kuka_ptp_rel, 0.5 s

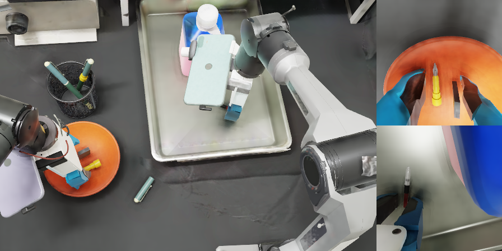R joints 10 103 -74 0 65 75, 336 -244 15, 5 -2 -100, 93 -38 5, 21. L joints -22 87 -62 2 67 -1, 249 97 24, 3 -6 -100, 96 27 1, 24. Camera 4 3 866, 34 -15 -93, -18 -98 9

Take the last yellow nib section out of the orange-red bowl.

R: PTP_REL {A1 -0.08, A2 -0.01, A3 0.17, A4 0.00, A5 -0.15, A6 -0.10}
L: PTP_REL {A1 0.10, A2 0.21, A3 -0.30, A4 -0.01, A5 0.32, A6 -0.43}
L: GRIP(0.0)
